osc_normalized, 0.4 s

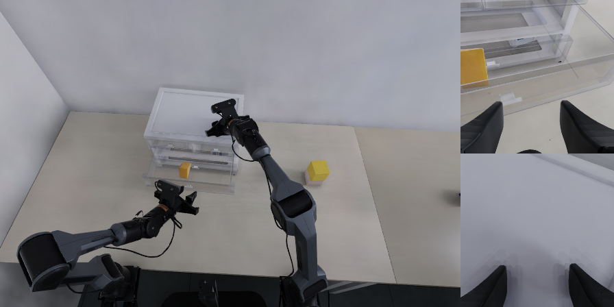R 513 -7 243, 65 36 -67, 49 -87 0, 50. L 273 97 147, 75 -39 -53, -39 -91 12, 46. Camera -105 -49 1016, 53 0 -84, 5 -100 3

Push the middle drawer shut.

[0.000, 0.003, 0.004, -0.003, 0.003, 0.000, -0.02, 0.126, 0.023, -0.143, 0.143, -0.006, 0.243, 0.05]
